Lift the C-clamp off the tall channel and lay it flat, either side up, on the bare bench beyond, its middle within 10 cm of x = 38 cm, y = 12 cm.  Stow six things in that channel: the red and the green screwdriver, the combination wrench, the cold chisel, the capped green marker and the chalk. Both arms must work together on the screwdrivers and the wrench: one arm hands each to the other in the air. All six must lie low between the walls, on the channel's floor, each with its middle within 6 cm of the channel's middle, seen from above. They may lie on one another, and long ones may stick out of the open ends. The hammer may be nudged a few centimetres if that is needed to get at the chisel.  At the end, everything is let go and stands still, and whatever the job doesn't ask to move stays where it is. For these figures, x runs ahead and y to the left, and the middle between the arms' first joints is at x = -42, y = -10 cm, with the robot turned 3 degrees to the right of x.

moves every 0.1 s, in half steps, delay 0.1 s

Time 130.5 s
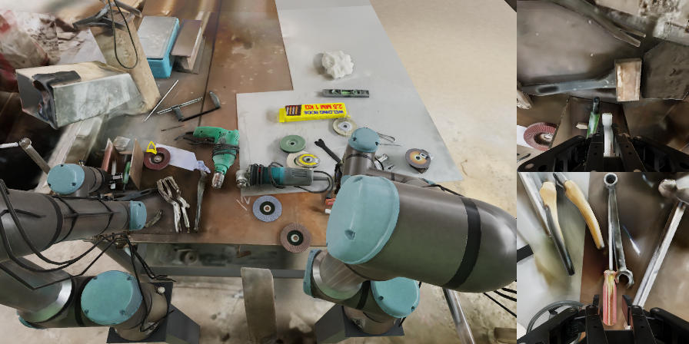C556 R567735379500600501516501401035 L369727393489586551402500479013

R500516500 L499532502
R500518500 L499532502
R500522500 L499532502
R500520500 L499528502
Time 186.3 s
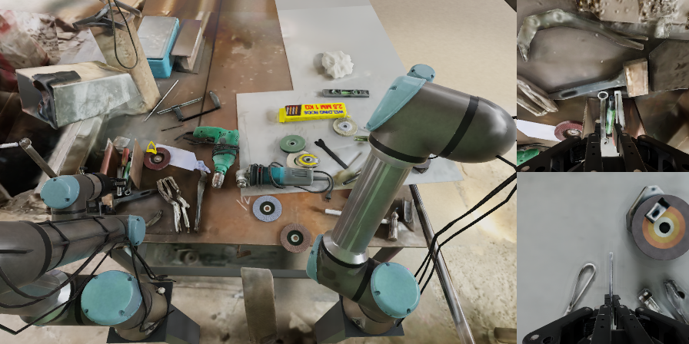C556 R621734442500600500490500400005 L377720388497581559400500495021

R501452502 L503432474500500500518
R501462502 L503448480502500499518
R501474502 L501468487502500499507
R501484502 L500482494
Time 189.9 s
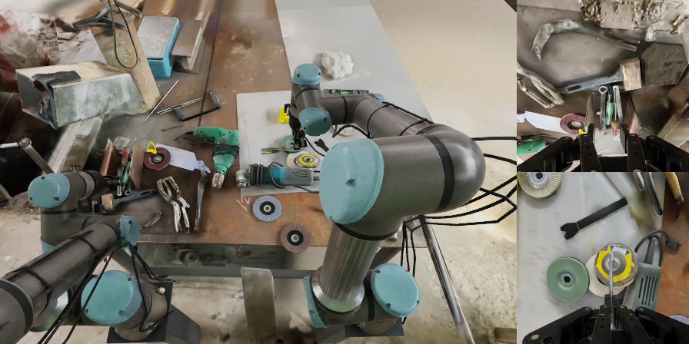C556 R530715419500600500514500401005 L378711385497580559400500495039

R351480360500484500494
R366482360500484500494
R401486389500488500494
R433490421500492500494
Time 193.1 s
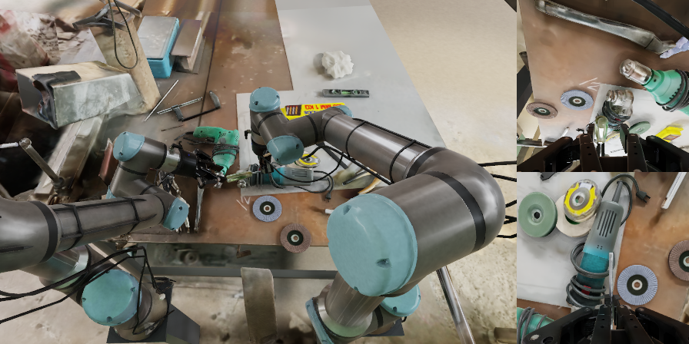C556 R502711391500600500525500403005 L470705385567571519473500596039

L510498497
L506498498
hold
hold
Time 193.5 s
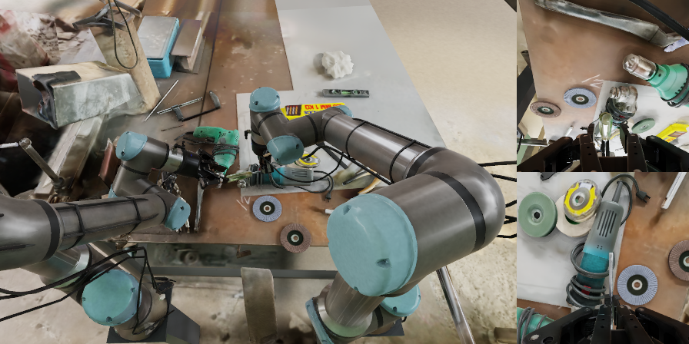C556 R502711391500600500525500403005 L471704384568571518475500597039

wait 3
L507510502
L514518506
L523526506
L528532509
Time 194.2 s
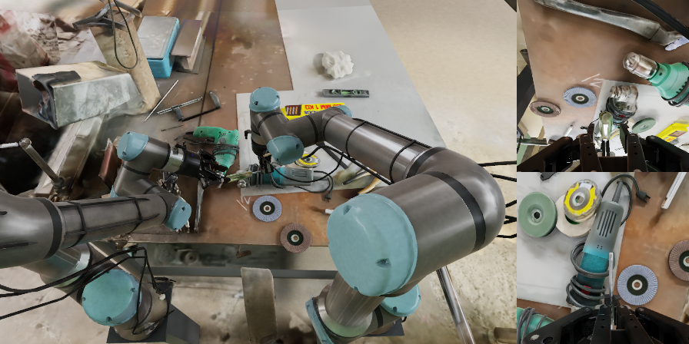C556 R502711391500600500525500403005 L473705384569570518475500597039

L531534508
L533536507
L527528507
L520522505501500502461
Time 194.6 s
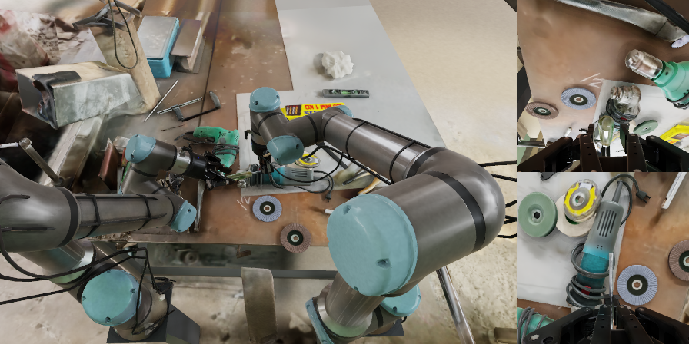C556 R502711391500600500525500403005 L476709385569571518475500597039

L516516504501500502461
L509510504501500502461
L505508503
L502504501500500500473
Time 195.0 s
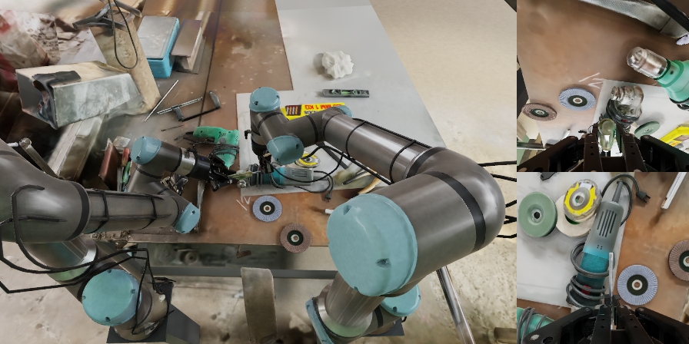C556 R502711391500600500525500403005 L478711385568571518475500597028

L502502501500500500478
L500502500500500500478
L500500500500500500478
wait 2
R499500498500500500516
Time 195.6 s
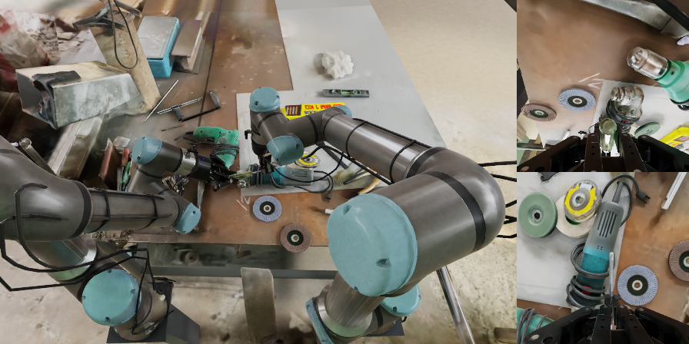C556 R502711392500600500525500403005 L478711386568571518475500597023

R499498498500500500516
R499498498500500500516
R500498500500500500516
R500486500500500500510
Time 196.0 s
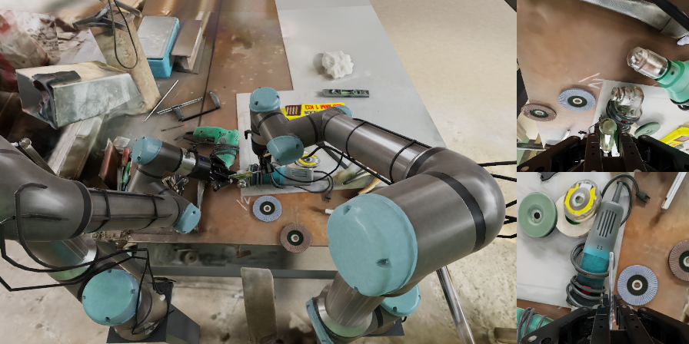C556 R502711391500600500525500403016 L478711386568571518475500597023

R500476500
R500464500 L500498500
R501456502
R501452502
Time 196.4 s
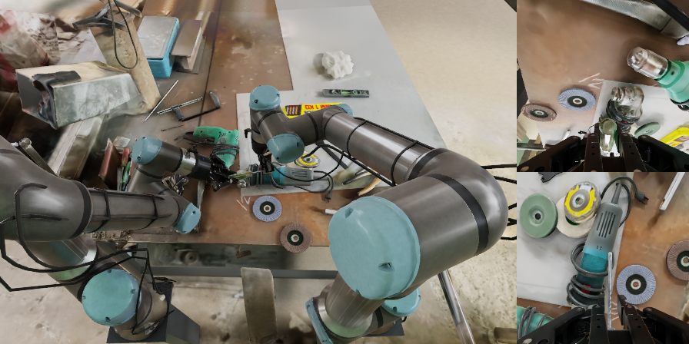C556 R502709391500600500525500403021 L478711386568571518475500597023

R501450502 L500498500
R501450502 L500498500
R501456502
R501422502500500500515 L500470500
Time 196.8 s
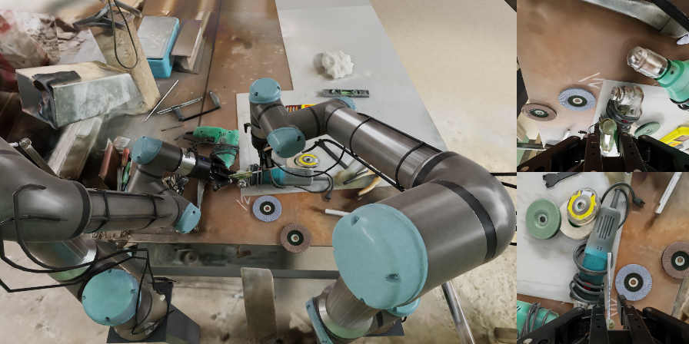C556 R502704391500600500525500403021 L478711386568571518475500597023

R501388502500500500515 L500442500
R501400502500500500515 L500446500
R501422502500500500515 L500456500
R501454502500500500506 L500474500
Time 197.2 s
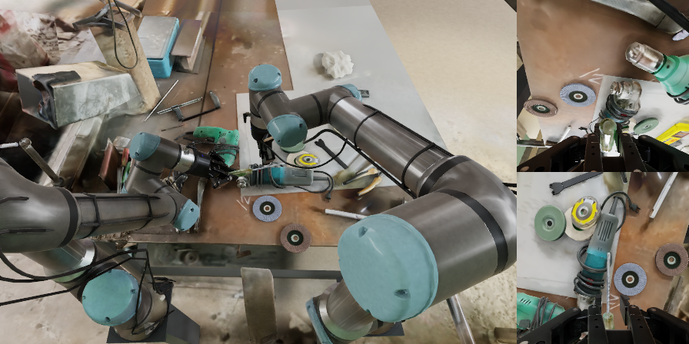C556 R502693391500600500525500403032 L478706386568571518475500597023

R501476502 L500486500
R501488502 L500494500
R501494502
R501496502
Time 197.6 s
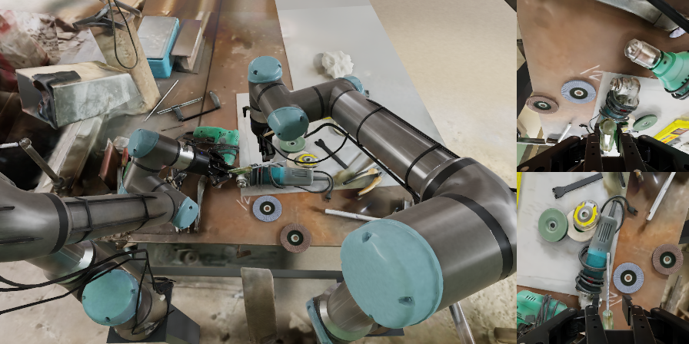C556 R502689391500600500525500403035 L478704386568571518475500597023

hold
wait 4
L481504512500492500490
L424514539499470502490
L338528572497436505490
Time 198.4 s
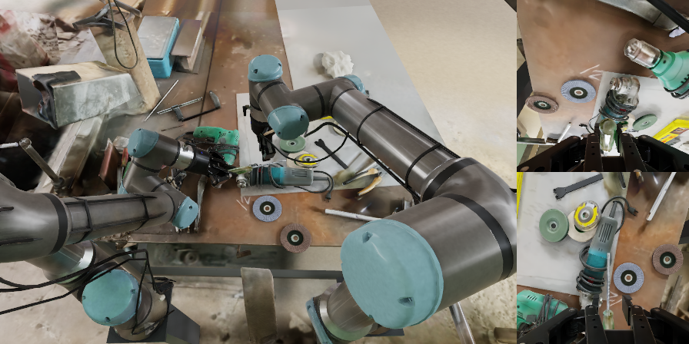C556 R502689391500600500525500403035 L478704386568571519474499597023

L236540595496398507490
L265534579495410506490
L195536570495386506490
L267526543497414503490
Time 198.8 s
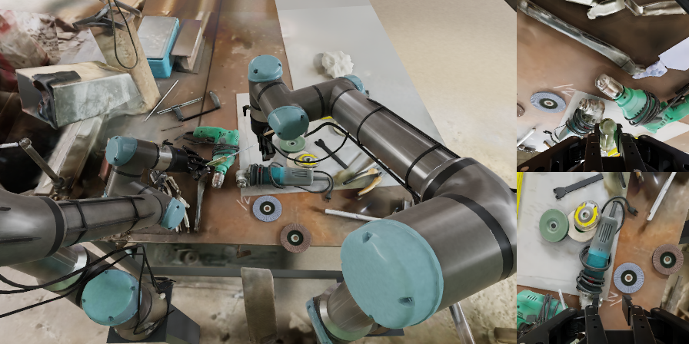C556 R502689391500600500525500403035 L454708396557573538445500584023

L203526524499390502490
L272518510501416502490
L216518484502396499490
L284514481502420499490
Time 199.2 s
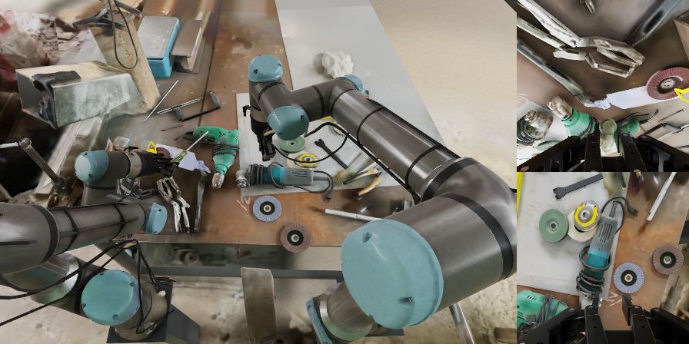C556 R502689391500600500525500403035 L423711401537574557416499555023

L250512456504406499490
L253510438504406499490
L284508436504416499490
L341504446504440499490
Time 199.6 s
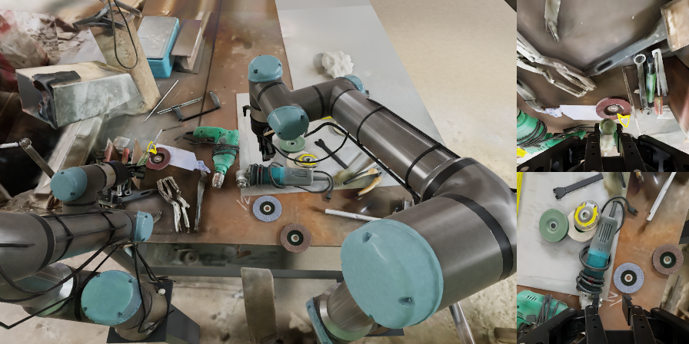C556 R502689391500600500525500403035 L394712397513573567402499520023

L402502462502462499490
L448500478502480499490
L473500487502490499490
L488500493
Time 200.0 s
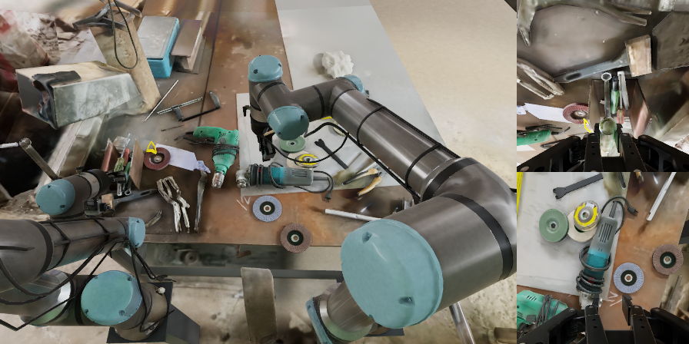C556 R502689391500600500525500403035 L379713392500572569400499501023

L493500496
L497502497
hold
hold
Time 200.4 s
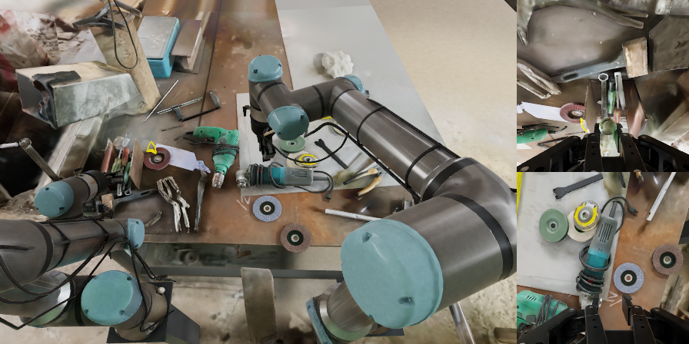C556 R502689391500600500525500403035 L378713391499572570400500499023

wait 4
L501512504
L500524506
L501534510
L499540511
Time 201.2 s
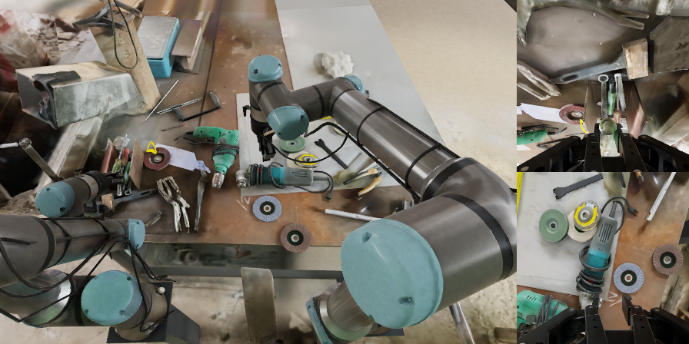C556 R502689391500600500525500403035 L378714391499572570400500499023

L499544511
L499546511
L499548511
L499548511
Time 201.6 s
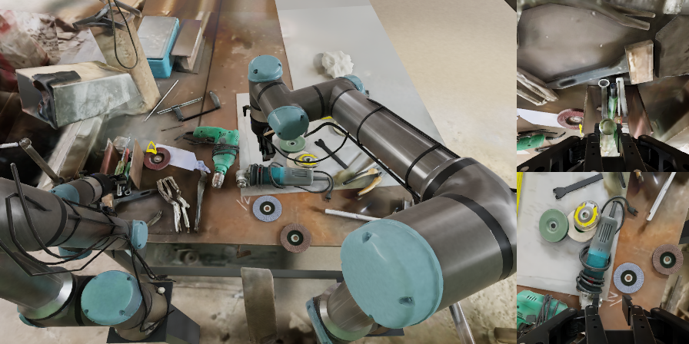C556 R502689391500600500525500403035 L378718393499572570400500499023

L498540509
L498540507
L498540509
L496542509
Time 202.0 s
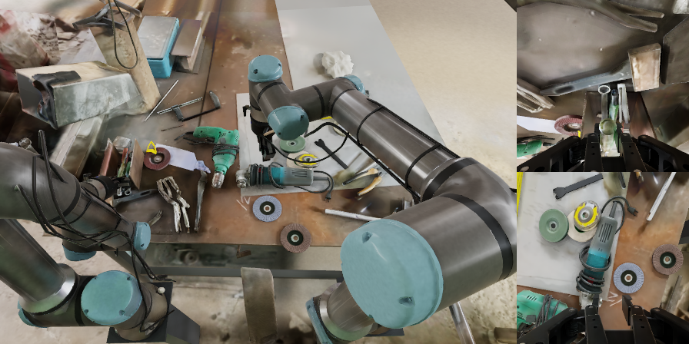C556 R502689391500600500525500403035 L378725394499572569400500499023

L497544511
L497540511
L496536509
L498534509
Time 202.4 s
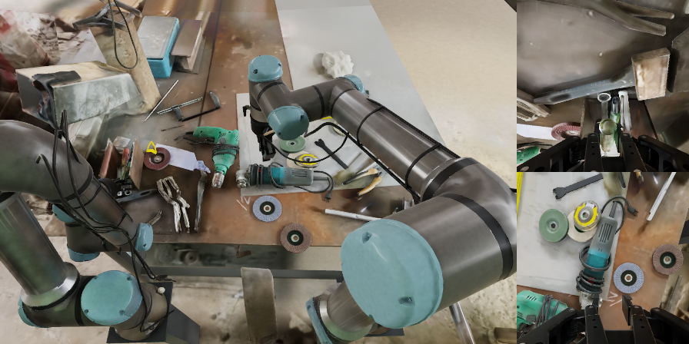C556 R502689391500600500525500403035 L378729395499572569400500499023

L498526507
L498520507
L499514504500500500514
L499508502500500500508
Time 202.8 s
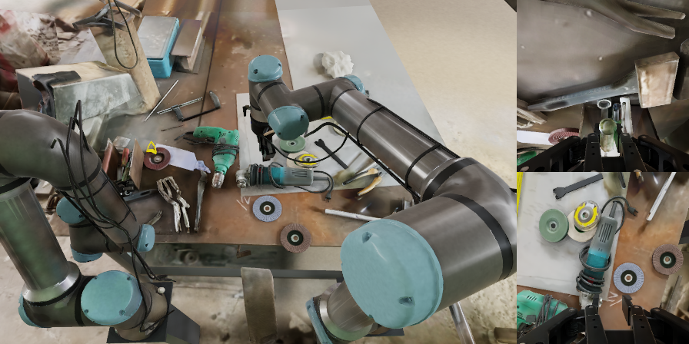C556 R502689391500600500525500403035 L377733396499572569400500499023

L499504502500500500508
L498502501500500500508
L498500501500500500507
hold
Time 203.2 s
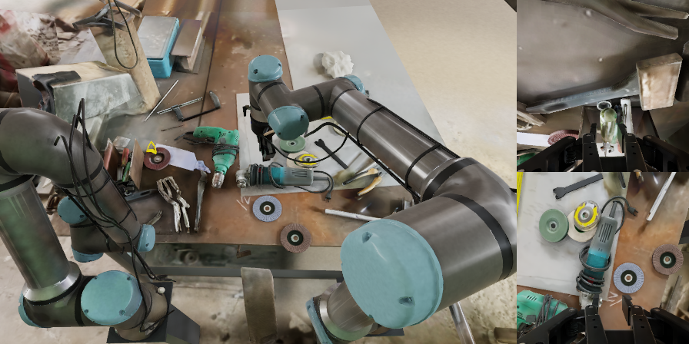C556 R502689391500600500525500403035 L377734396499572569400500499033

L499492498
L498486494
L501456483
L502432470
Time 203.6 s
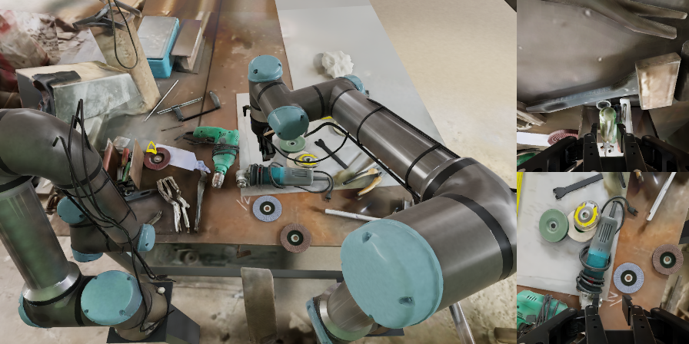C556 R502689391500600500525500403035 L377733396499572569400500499031

L503410462
L504396455
L504388451
L505382446
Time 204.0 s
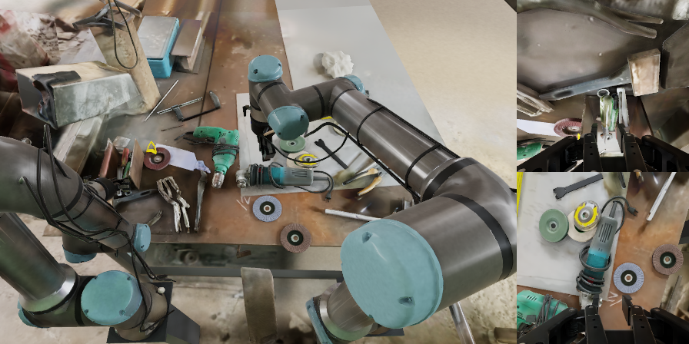C556 R502689391500600500525500403035 L377724392499572569400500499031

L504410457
L503438468
L503466480
L501484489
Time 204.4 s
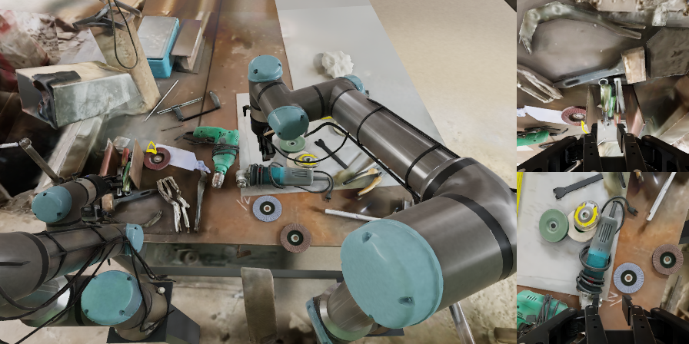C556 R502689391500600500525500403035 L378712387499572569400500499031

L501492496
L501496498
hold
hold
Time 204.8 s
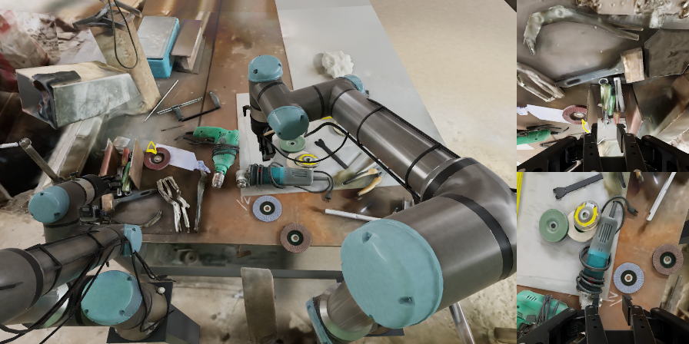C556 R502689391500600500525500403035 L378711386499572569400500499031

hold
hold
hold
hold
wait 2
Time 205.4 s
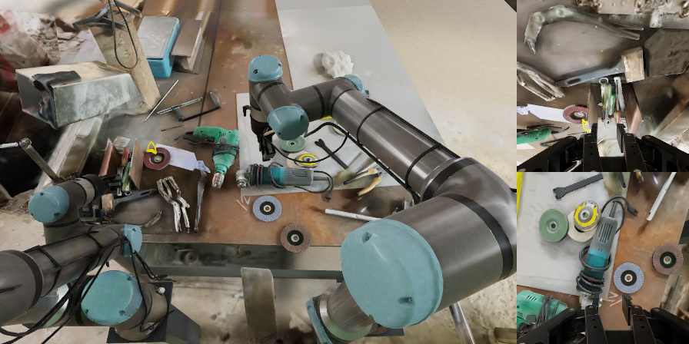C556 R502689391500600500525500403035 L378710386499572569400500499031

hold
hold
hold
hold
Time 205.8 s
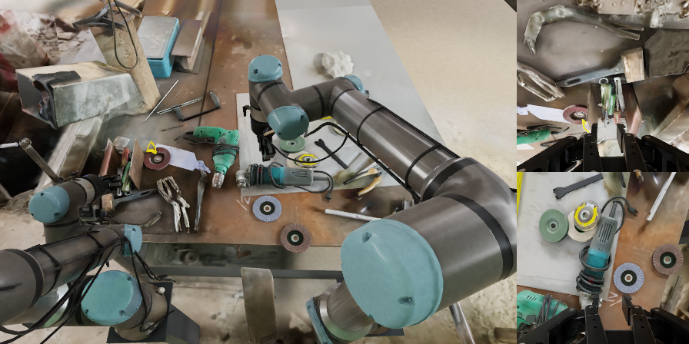C556 R502689391500600500525500403035 L378711386499572569400500499031

hold
hold
hold
hold
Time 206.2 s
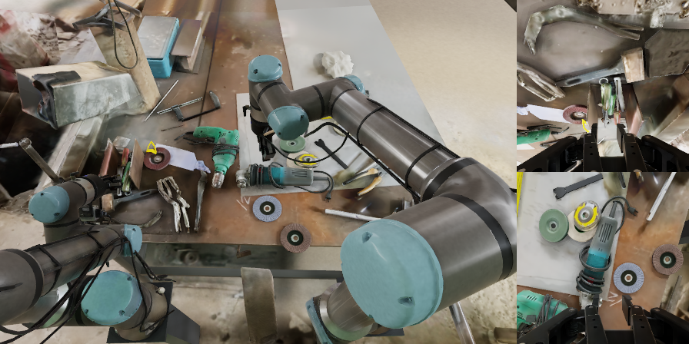C556 R502689391500600500525500403035 L378711386499572569400500499031

done
